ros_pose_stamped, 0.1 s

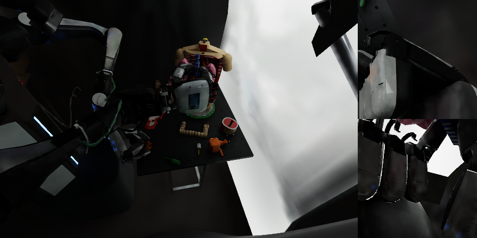R 501 -124 320, 40 70 59, -89 44 8, 14, tips 52 98 72, 53 59 76, 28 80 14, 41 79 -2, 54 79 -14. L 305 -159 24, 46 14 -88, -4 -98 -18, 31, tips 39 -102 74, 39 -44 76, 23 -73 15, 37 -72 0, 52 -72 -12. Camera 352 -564 630, 14 64 -76, 97 -23 -2
right_pose: {position: {x: 0.5005, y: -0.1243, z: 0.3202}, orientation: {x: -0.205, y: 0.401, z: 0.487, w: 0.748}}
right_gripper: {position: 0.0136}
right_thumb: {thumb_x: 0.0516, thumb_y: 0.0976, thumb_z: 0.0722}
right_index: {index_x: 0.0530, index_y: 0.0589, index_z: 0.0764}
right_middle: {middle_x: 0.0277, middle_y: 0.0800, middle_z: 0.0143}
right_ring: {ring_x: 0.0407, ring_y: 0.0789, ring_z: -0.0018}
right_little: {little_x: 0.0541, little_y: 0.0788, little_z: -0.0141}
left_pose: {position: {x: 0.3055, y: -0.1591, z: 0.0245}, orientation: {x: -0.969, y: 0.041, z: -0.232, w: 0.081}}
left_gripper: {position: 0.0312}
left_thumb: {thumb_x: 0.0388, thumb_y: -0.1024, thumb_z: 0.0742}
left_index: {index_x: 0.0386, index_y: -0.0444, index_z: 0.0765}
left_middle: {middle_x: 0.0233, middle_y: -0.0727, middle_z: 0.0150}
left_ring: {ring_x: 0.0374, ring_y: -0.0723, ring_z: 0.0004}
left_little: {little_x: 0.0525, little_y: -0.0722, little_z: -0.0121}

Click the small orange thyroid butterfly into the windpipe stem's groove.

right_pose: {position: {x: 0.5013, y: -0.1224, z: 0.3179}, orientation: {x: -0.207, y: 0.403, z: 0.487, w: 0.747}}
right_gripper: {position: 0.0000}
right_thumb: {thumb_x: 0.0516, thumb_y: 0.0980, thumb_z: 0.0723}
right_index: {index_x: 0.0531, index_y: 0.0588, index_z: 0.0765}
left_pose: {position: {x: 0.3168, y: -0.1244, z: 0.0203}, orientation: {x: -0.955, y: 0.030, z: -0.275, w: 0.111}}
left_gripper: {position: 0.0149}
left_thumb: {thumb_x: 0.0388, thumb_y: -0.1025, thumb_z: 0.0743}
left_index: {index_x: 0.0386, index_y: -0.0443, index_z: 0.0765}
